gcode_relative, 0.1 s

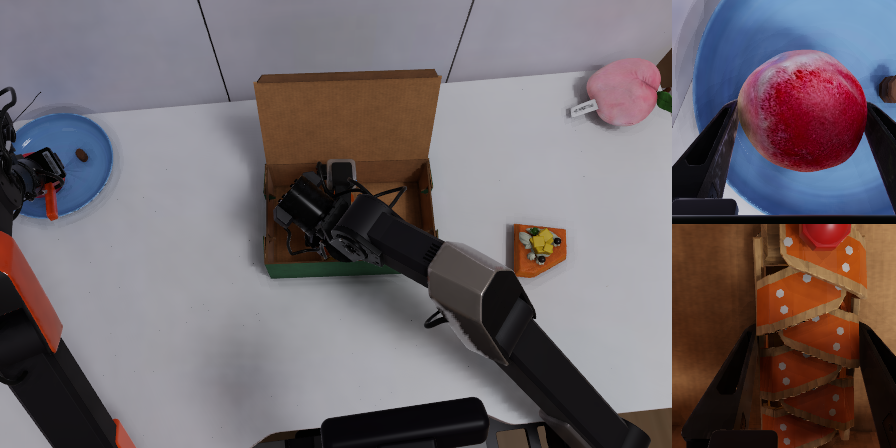R 379 11 27, 45 1 -89, -9 -100 -5, 57. L 516 497 48, 51 23 -83, 41 -91 0, 75. Camera 74 50 870, 34 -4 -94, -11 -99 0

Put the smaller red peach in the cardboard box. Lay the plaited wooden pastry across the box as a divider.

T1 G91 G1 X0.3 Y0.0 Z0.4 A0.1 B0.0 C0.0 S46.0
T2 G91 G1 X0.0 Y0.0 Z0.0 A0.0 B0.0 C0.0 S67.1
